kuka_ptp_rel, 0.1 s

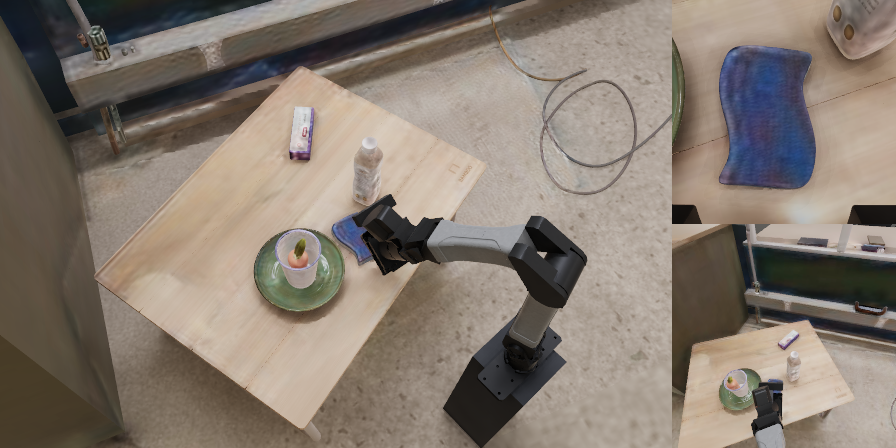R joints 15 93 54 -21 14 18, 340 66 31, 53 -10 -84, -11 -99 5, 29. Camera -65 576 1311, 37 -33 -87, -66 -75 0

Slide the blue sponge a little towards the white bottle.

PTP_REL {A1 -0.05, A2 0.06, A3 0.05, A4 -0.03, A5 -0.10, A6 0.03}
GRIP(29.5)
